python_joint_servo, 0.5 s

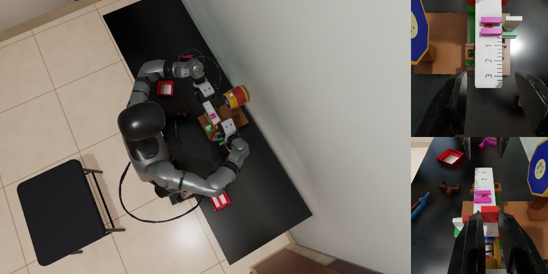R joints -86 -57 90 17 74 -8 54, 310 -15 171, -3 89 -46, 100 4 0, 15. L joints -74 69 -51 2 -29 34 -74, 305 115 159, 3 -57 -82, -100 -4 -1, 47. Camera 87 -322 1257, 12 25 -96, 90 -44 0
right.servo_j([-1.501, -0.998, 1.566, 0.291, 1.285, -0.134, 0.938])
right.gripper.move(0.015)
left.servo_j([-1.294, 1.203, -0.898, 0.026, -0.512, 0.597, -1.289])
left.gripper.move(0.047)

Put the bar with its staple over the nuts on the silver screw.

right.servo_j([-1.495, -0.989, 1.571, 0.298, 1.277, -0.132, 0.940])
right.gripper.move(0.000)
left.servo_j([-1.048, 1.364, -0.671, -0.242, -0.837, 0.656, -0.965])
